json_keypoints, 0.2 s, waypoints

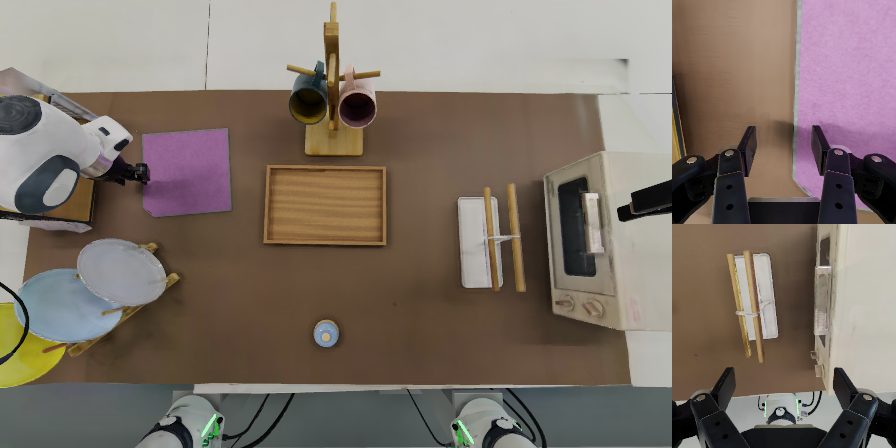R 520 -452 356, -16 -1 -99, -7 -100 3, 87. L 657 541 34, -3 19 -98, 8 -98 -19, 50. Camera 467 0 757, 11 1 -99, 0 -100 -1
{"right": {"points": [539.2, -450.1, 474.7, 523.6, -398.2, 354.9, 515.7, -505.3, 357.7]}, "left": {"points": [660.8, 518.2, 151.6, 659.7, 506.7, 27.1, 653.8, 575.1, 40.5]}}

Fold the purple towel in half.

{"left": {"points": [667.5, 516.0, 134.0, 668.2, 503.1, 9.7, 661.8, 572.1, 22.4]}}
